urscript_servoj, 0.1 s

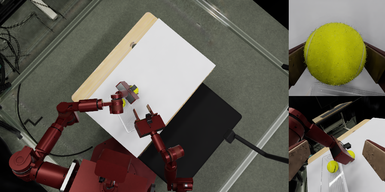R joints 139 -96 -107 -115 27 67 4, 398 -26 261, 69 65 -31, 55 -75 -36, 74. L joints 1 95 -11 -66 -45 73 -37, 507 66 36, 30 -19 -94, -54 -84 0, 60. Camera 334 -60 1535, 11 3 -99, 29 -96 0
servoj([2.4185, -1.6681, -1.8591, -2.0086, 0.4663, 1.1775, 0.0677]) # right
rq_move(0) # right
servoj([0.0210, 1.6499, -0.1966, -1.1577, -0.7917, 1.2715, -0.6487]) # left
rq_move(49) # left

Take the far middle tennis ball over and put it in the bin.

servoj([0.0108, 1.6453, -0.2230, -1.1733, -0.8138, 1.2936, -0.6585]) # left
rq_move(189) # left
